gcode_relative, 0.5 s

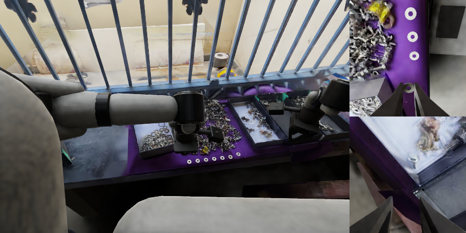R 434 -343 74, 1 0 -100, 89 -46 1, 32. L 372 32 61, 5 -2 -100, -100 -4 -5, 13. Base. Camera 62 61 549, 69 1 -72, 2 -100 1

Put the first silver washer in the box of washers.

T1 G91 G1 X0.0 Y0.0 Z0.0 A0.0 B0.0 C0.0 S31.6
T2 G91 G1 X46.7 Y42.3 Z22.7 A-2.3 B-4.2 C6.2 S8.1
